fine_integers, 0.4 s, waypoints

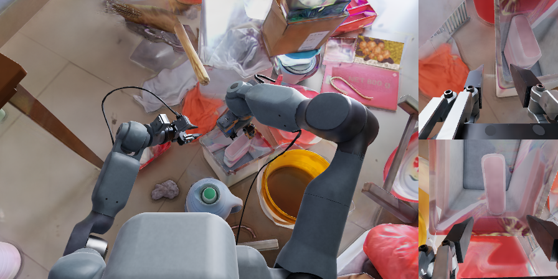R 534 -162 275, 9 -10 -99, 77 64 0, 67. L 539 6 259, 35 -67 -66, -88 -48 1, 33. Camera 39 -39 1431, 37 0 -93, 1 -100 0
53358,-16153,27502,12782,27314,-865,6716,53859,558,25903,21710,-12817,9806,3282

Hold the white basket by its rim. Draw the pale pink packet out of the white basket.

53360,-16152,27504,12792,27310,-870,6736,54151,-979,26563,21356,-12531,9471,3238
